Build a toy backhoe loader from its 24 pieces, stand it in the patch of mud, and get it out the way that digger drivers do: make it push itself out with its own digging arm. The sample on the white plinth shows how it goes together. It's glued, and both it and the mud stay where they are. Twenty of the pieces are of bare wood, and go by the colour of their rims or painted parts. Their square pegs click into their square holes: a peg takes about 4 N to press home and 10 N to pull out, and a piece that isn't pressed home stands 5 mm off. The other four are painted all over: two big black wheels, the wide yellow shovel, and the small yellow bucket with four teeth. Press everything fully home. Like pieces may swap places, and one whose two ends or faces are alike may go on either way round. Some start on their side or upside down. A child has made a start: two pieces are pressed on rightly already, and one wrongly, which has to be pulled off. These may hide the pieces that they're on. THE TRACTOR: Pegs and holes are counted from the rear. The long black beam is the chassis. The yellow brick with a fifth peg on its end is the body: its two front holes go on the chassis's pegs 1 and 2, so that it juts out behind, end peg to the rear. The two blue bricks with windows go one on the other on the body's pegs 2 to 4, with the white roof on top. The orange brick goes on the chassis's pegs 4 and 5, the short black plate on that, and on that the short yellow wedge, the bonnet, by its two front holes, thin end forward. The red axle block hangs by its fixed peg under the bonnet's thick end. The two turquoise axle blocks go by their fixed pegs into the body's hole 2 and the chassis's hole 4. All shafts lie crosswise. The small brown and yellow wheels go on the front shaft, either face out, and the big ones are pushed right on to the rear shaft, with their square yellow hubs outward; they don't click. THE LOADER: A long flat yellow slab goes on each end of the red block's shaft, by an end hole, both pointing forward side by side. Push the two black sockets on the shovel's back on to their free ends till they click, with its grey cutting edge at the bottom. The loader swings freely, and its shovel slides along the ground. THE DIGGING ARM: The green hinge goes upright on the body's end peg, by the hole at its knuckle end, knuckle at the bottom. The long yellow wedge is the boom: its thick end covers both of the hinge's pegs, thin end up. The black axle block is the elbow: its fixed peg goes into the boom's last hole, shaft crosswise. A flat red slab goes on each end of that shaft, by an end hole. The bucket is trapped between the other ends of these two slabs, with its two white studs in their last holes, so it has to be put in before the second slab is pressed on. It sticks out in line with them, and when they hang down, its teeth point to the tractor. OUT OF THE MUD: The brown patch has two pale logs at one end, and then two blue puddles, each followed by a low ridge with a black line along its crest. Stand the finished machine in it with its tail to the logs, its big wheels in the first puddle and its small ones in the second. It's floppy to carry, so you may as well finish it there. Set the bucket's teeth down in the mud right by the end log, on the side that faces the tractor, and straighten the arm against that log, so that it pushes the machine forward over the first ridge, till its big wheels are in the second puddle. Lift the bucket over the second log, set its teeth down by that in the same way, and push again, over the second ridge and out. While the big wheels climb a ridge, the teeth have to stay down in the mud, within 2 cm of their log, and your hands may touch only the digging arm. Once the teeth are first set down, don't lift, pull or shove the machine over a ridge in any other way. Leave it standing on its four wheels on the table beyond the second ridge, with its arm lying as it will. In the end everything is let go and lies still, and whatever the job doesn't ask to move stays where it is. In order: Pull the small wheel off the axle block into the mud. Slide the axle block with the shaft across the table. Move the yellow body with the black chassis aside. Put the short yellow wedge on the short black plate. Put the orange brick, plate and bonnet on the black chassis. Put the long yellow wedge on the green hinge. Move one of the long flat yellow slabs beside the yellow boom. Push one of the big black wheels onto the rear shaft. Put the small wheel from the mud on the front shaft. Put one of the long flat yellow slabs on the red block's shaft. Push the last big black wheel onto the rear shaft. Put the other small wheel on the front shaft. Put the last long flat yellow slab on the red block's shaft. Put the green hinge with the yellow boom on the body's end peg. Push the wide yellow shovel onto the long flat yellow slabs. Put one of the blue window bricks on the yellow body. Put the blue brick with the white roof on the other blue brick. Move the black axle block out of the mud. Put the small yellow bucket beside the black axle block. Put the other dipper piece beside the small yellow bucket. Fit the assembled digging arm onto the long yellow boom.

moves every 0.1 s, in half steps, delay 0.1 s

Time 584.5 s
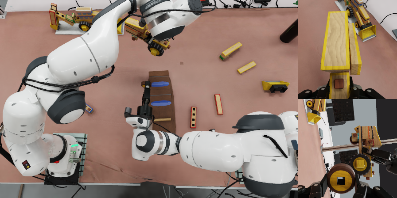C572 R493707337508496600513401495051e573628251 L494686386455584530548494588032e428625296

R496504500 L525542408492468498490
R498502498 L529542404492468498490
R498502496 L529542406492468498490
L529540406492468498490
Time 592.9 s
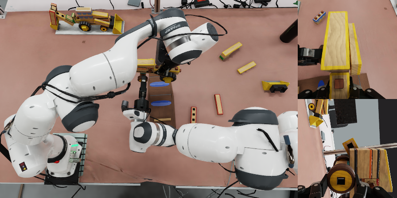C572 R488709345506498600513401497051e571631255 L504703352448585506508498600032e437633292

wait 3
R502500502
R502500504
R502500504
R502500506
R502500508
R502500508
R502500508
R500500508
R500500508
R500500508
R498500508
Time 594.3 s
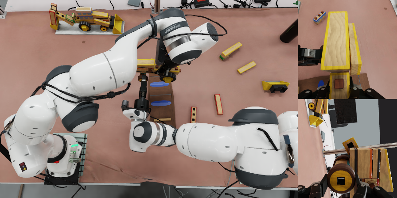C572 R489709346507498600513401497051e571631255 L504703352448585506508498600032e437633292

R498498508
R498498508
R498498508
R498498508
R498498508
R498498508
R498498508
R498498506 L500500496
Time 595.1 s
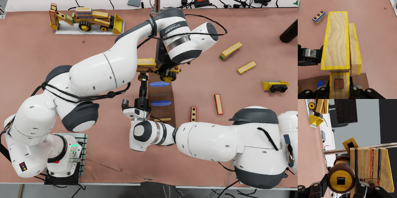C572 R489709347507499600513401498051e571631255 L504703353449586506508498600032e437633292

R498498506 L500500494
R498498504 L500500494
R498498504 L500500494
R498498504 L500500494
R498498502 L500500494
R498498498 L500500494
R498498496 L500500494
R498498494 L500500494
R498498490 L500500494
R498498488 L500500494
R494498488 L500500494
R492496488 L500500496
R492496488 L500500496
R492496488
R492496490
R492496492
R494496494
R496498496
R498500498
R498500500
R498500502
R500500504
R500500504
R500500506
R500500508
R500500508
R500500508
R500502508
R500502508
R500502508
R500502506
R500502506
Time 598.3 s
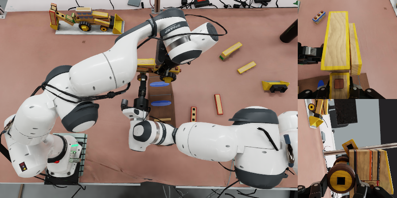C572 R488709347506499600514401498051e571631255 L504703352449586506509498600032e437633292

R500502506
R502502506
R502502500
R502502494
R506502478
R508502466
R512502456
R512502458
